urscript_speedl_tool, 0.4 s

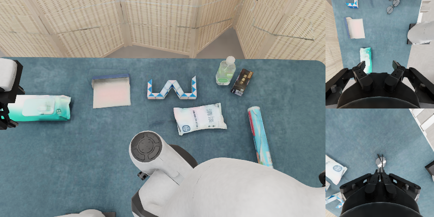R -28 825 136, 2 100 4, -67 5 -74, 2. L -388 580 247, 0 100 1, 3 1 -100, 85. Camera 903, 0 92 39, 100 0 0

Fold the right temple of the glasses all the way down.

speedl(in_tool([-0.016, 0.004, 0.054, -0.01, -0.01, 0.01]), a=5) # right
rq_move(254) # right
speedl(in_tool([0.000, 0.000, 0.000, 0.00, 0.00, 0.00]), a=5) # left
rq_move(0) # left
